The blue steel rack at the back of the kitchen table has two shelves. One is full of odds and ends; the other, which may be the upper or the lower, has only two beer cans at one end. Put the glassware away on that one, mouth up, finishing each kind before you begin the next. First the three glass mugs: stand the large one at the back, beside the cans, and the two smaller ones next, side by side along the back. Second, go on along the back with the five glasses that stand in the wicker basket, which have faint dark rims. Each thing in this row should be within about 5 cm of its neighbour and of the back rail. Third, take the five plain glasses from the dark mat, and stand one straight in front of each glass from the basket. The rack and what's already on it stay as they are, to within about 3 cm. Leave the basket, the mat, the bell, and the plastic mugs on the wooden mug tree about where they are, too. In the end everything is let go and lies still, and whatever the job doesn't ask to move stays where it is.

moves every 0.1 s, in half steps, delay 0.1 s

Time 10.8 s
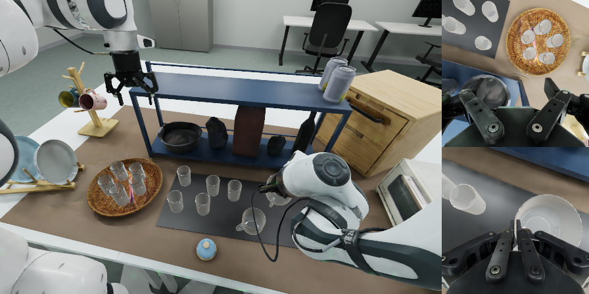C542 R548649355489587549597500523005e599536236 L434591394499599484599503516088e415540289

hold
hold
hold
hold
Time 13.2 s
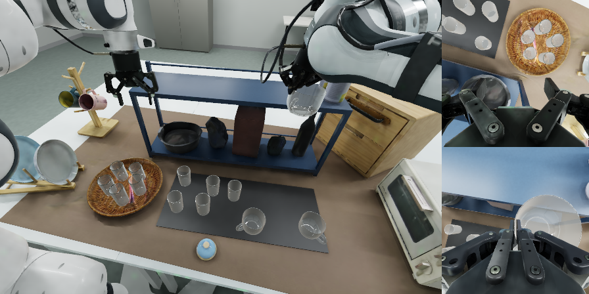C542 R557567388496588547600503503005e600536247 L434591394499599484599503516088e415540289

R544472611497498495495
R551482614499492494495
R553496615499486494495
R553506613499484496495
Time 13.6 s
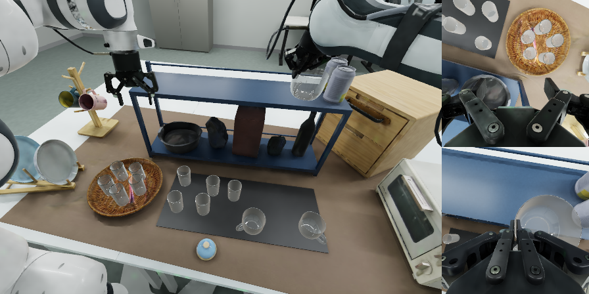C542 R562562401496587549600501507005e599539258 L434591394499599484599503516088e415540289

R547518606500482498495
R541522598500484500495
R532522581500488500495
R525524570500490500495
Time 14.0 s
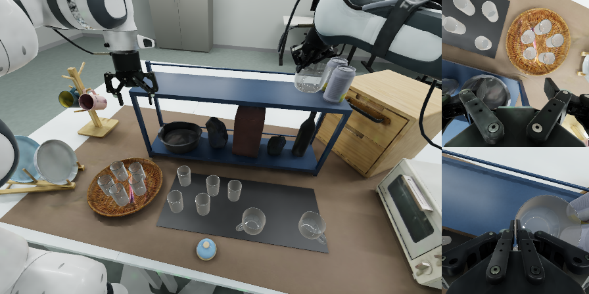C542 R568563412492587549599500516005e600541267 L434591394499599484599503516088e415540289

R521526561500492500495
R518524554
R516526548
R515528542500498502495
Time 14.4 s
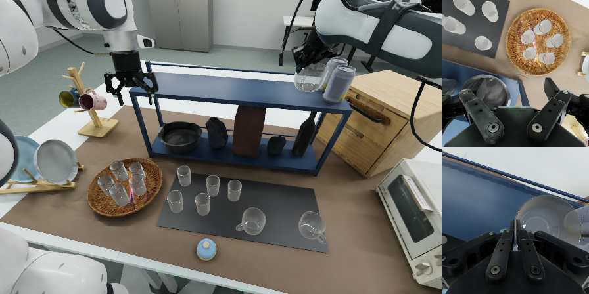C542 R570566417490587549598499521005e600543271 L434591394499599484599503516088e415540289

R514528538
R513530534
R514532528
R513532524
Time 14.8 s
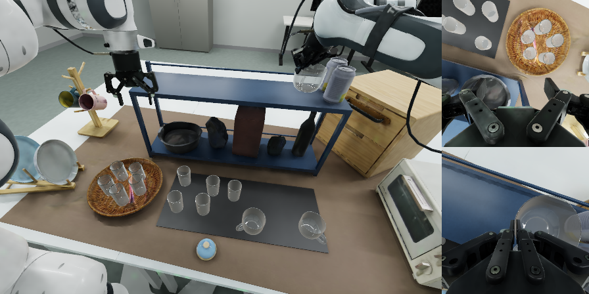C542 R570567419489586549598500522005e600544273 L434591394499599484599503516088e415540289

R513534522
R512530520
R512526518
R514522516
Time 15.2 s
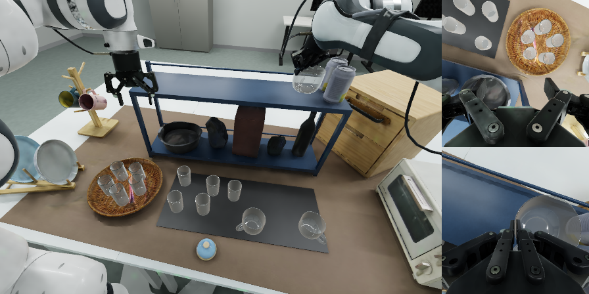C542 R570569419489586549598500522005e600544273 L434591394499599484599503516088e415540289

R514522516
R514522516
R512520516
R504514511
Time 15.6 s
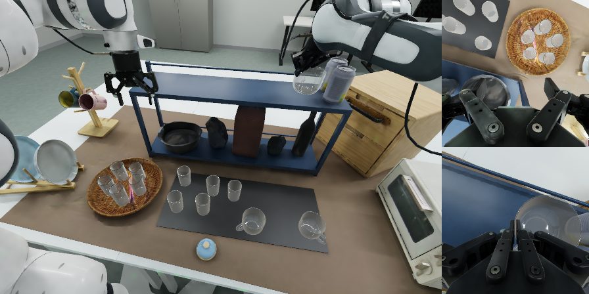C542 R572571421490587549598500521005e600544273 L434591394499599484599503516088e415540289

R499506506
R496498501
hold
hold
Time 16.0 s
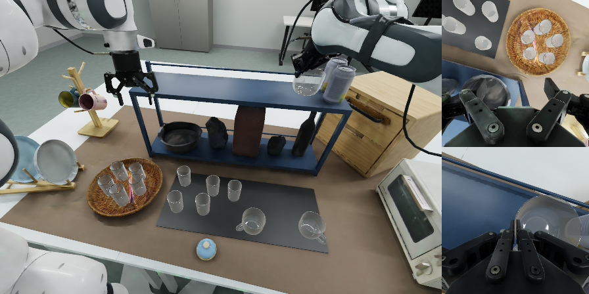C542 R572572421489586549598500521005e600545274 L434591394499599484599503516088e415540289

hold
hold
hold
R502498500500500498517
R502498500500500498517
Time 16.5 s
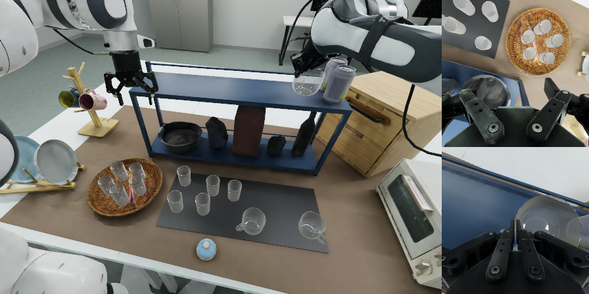C542 R571572421489586549598500521005e600545274 L434591394499599484599503516088e415540289

R502498500500500498517
R502502500498500498505
R502508498
R502508498
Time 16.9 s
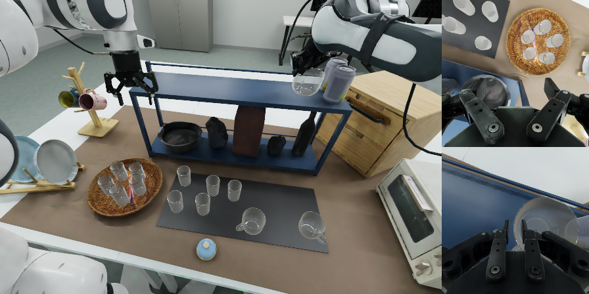C542 R571571421489586550598500521022e600545274 L434591394499599484599503516088e415540289

R502508500
R502504500
hold
hold
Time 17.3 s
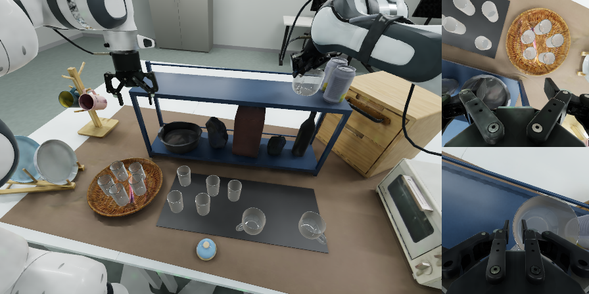C542 R572572421490587549598500521022e600545275 L434591394499599484599503516088e415540289

hold
R500486492
R503472483
R502456473
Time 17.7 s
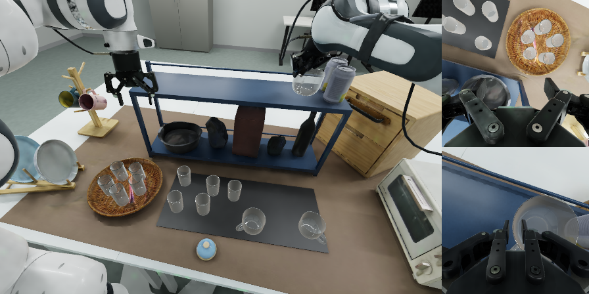C542 R572570421490587548598500521022e600545275 L434591394499599484599503516088e415540289

R505446464500502500500
R499452455496506501500
R496462452494510499500
R479482441490522500500
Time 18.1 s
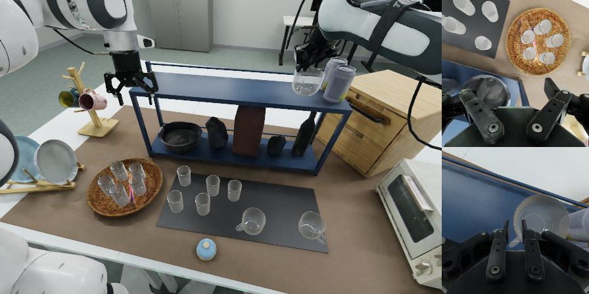C542 R572564417490588547598500520022e600544273 L434591394499599484599503516088e415540289

R465498432487532499500
R451516425487540499500
R444526422485546499500
R448540421488548501500
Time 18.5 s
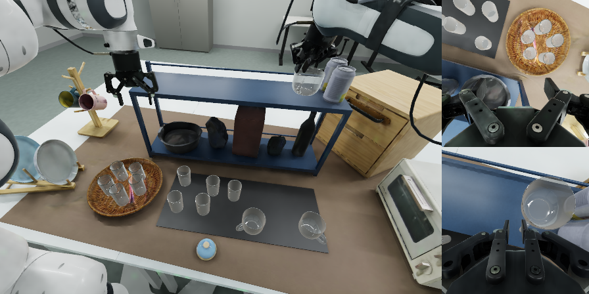C542 R566564408498591542600500504022e598543271 L434591394499599484599503516088e415540289

R452550420488546503500
R459558423490544502500
R463564422492544502500
R465568422494542501500
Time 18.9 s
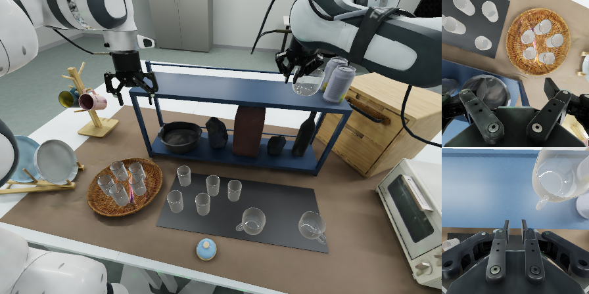C542 R558571400506593536599500483022e596542268 L434591394499599484599503516088e415540289

R467572421496540501500
R469574423498538500500
R472576424500536500500
R474578428502534500500
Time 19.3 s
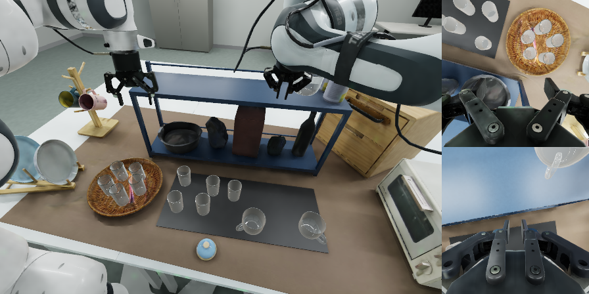C542 R552581391512594531594499465022e594541264 L434591394499599484599503516088e415540289

R475580432504532501500
R474582436508530500500
R476582438508530500500
R476582438510530500500
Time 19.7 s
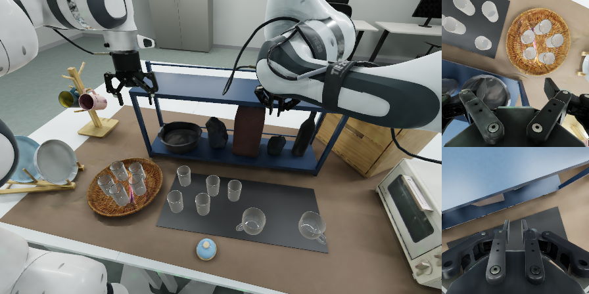C542 R547592384518594529588498452022e594540260 L434591394499599484599503516088e415540289

R478582437510528500500
R478582435512528499500
R480582435512528499500
R481580432514528497500
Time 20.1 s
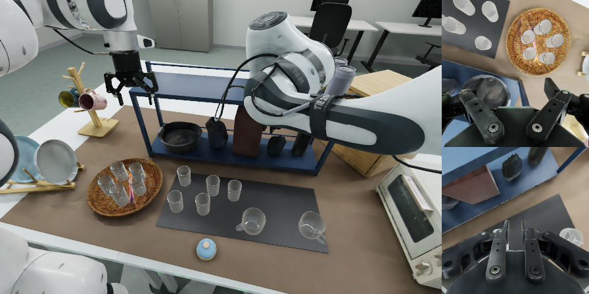C542 R543603377524593528580497440022e593539258 L434591394499599484599503516088e415540289

R483580432514526497500
R485580432514526497500
R485580432514526497500
R487578429515526495500
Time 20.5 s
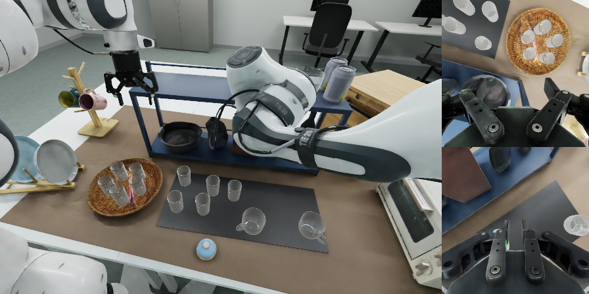C542 R540615369532591528571497430022e592539256 L434591394499599484599503516088e415540289

R489578429515524495500
R489578429515524493500
R491578428515524493500
R491578428514522491500
